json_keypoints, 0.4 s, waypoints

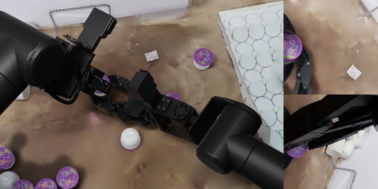R 526 86 14, 61 67 -42, 75 -67 0, 42. L 526 88 45, 26 -22 -94, -67 -74 -1, 49. Camera 157 61 828, 38 -8 -92, -19 -98 0
{"right": {"points": [453.2, 4.8, 65.1, 502.8, 106.3, 14.2, 548.7, 65.3, 14.4]}, "left": {"points": [495.2, 114.2, 158.0, 502.8, 61.9, 44.9, 548.9, 113.3, 45.3]}}

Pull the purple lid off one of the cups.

{"right": {"points": [452.9, 5.1, 64.4, 504.2, 105.4, 13.4, 548.3, 65.3, 13.8]}, "left": {"points": [495.5, 115.5, 166.3, 505.0, 65.0, 53.3, 547.4, 112.5, 53.6]}}
